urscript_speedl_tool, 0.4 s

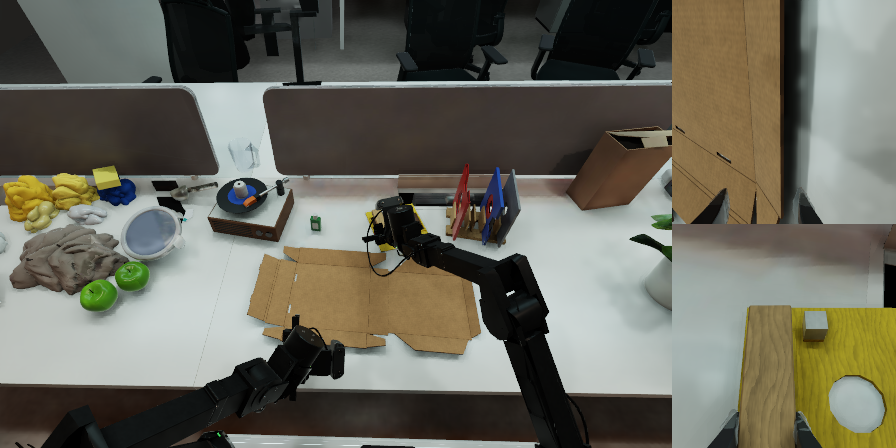R 127 775 662, -19 59 79, 97 0 24, 26. L -92 760 308, 7 77 64, -7 64 -76, 30. Camera 819, -1 75 66, 100 2 0

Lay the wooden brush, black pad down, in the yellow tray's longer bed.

speedl(in_tool([-0.041, 0.001, 0.038, 0.01, -0.07, 0.01]), a=5) # right
rq_move(255) # right
speedl(in_tool([0.000, 0.000, 0.000, 0.00, 0.00, 0.02]), a=5) # left
rq_move(166) # left
